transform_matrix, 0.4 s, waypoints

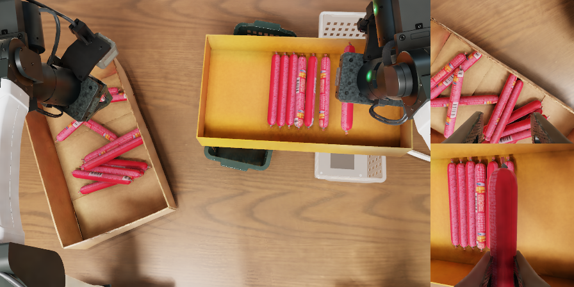R 386 -155 225, 30 20 -93, -5 -97 -22, 16. L 379 265 202, 20 -22 -95, -55 -83 8, 36. Camera 144 -3 875, 21 9 -97, 2 -100 -9
right matrix: 0.953 -0.051 0.299 0.386 -0.113 -0.974 0.195 -0.155 0.281 -0.220 -0.934 0.225; gripper: 0.016
left matrix: 0.809 -0.552 0.201 0.379 -0.511 -0.830 -0.224 0.265 0.290 0.078 -0.954 0.202; gripper: 0.036

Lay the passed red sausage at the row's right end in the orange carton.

right matrix: 0.949 -0.061 0.309 0.383 -0.075 -0.997 0.031 -0.192 0.306 -0.053 -0.950 0.211; gripper: 0.010
left matrix: 0.743 -0.639 0.199 0.377 -0.648 -0.761 -0.029 0.321 0.170 -0.108 -0.980 0.174
